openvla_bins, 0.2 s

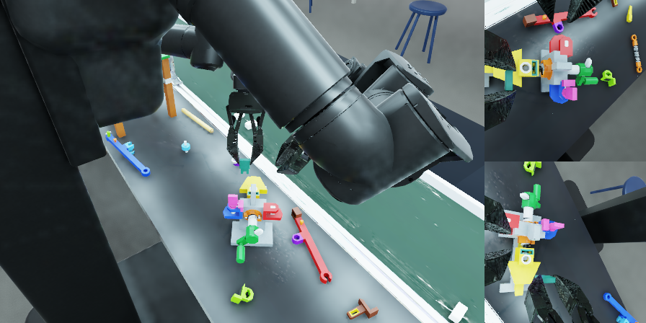R 87 12 795, -57 64 51, -5 -65 76, 21. L 6 -2 867, -2 98 22, -100 -3 5, 26. Camera 717, 0 -75 -66

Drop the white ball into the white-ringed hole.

131 129 117 131 128 131 59 131 136 123 128 128 128 0
